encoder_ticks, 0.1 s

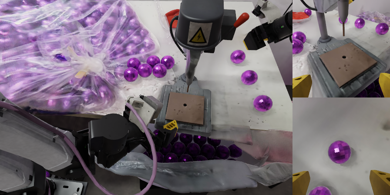R joints -3 121 103 -44 -20 -32, 517 -275 124, 46 33 -83, 57 -82 0, 71. L joints -67 86 13 58 -29 -7, 206 23 106, 77 -60 -23, -61 -79 -1, 79. Camera -77 1 550, 60 12 -79, 12 -99 -5
2020,3423,3220,1548,1818,1681,71,1284,3030,2199,2708,1723,1969,79

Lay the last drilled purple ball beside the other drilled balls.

2019,3427,3228,1543,1812,1677,72,1284,3030,2199,2708,1723,1969,80
